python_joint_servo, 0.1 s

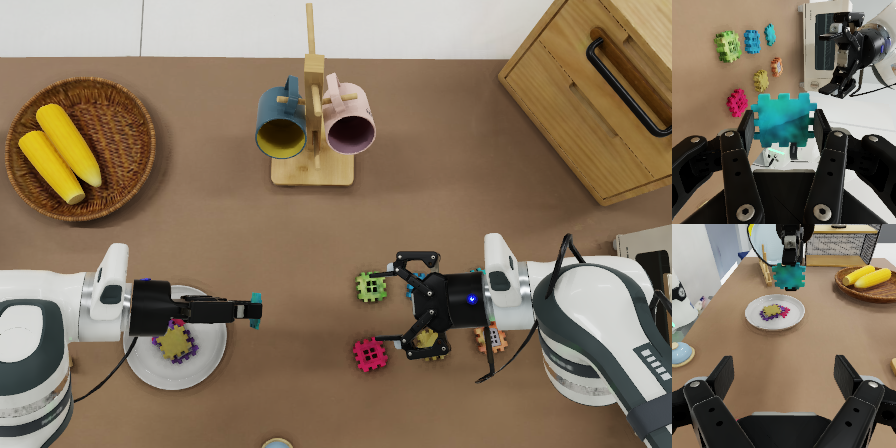R joints -9 1 22 -131 79 113 -126, 468 -55 208, -6 92 -39, 100 6 -1, 87. L joints -1 -2 -7 -134 -75 106 42, 467 124 214, -4 -92 -39, -6 -39 92, 54. Camera 487 4 911, 15 -1 -99, -2 -100 1
right.servo_j([-0.155, 0.024, 0.378, -2.294, 1.375, 1.977, -2.204])
right.gripper.move(0.087)
left.servo_j([-0.011, -0.032, -0.116, -2.342, -1.310, 1.849, 0.734])
left.gripper.move(0.054)

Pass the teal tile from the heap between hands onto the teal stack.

right.servo_j([-0.134, 0.109, 0.398, -2.242, 1.537, 1.922, -2.312])
right.gripper.move(0.088)
left.servo_j([-0.025, 0.022, -0.120, -2.338, -1.487, 1.789, 0.808])
left.gripper.move(0.042)
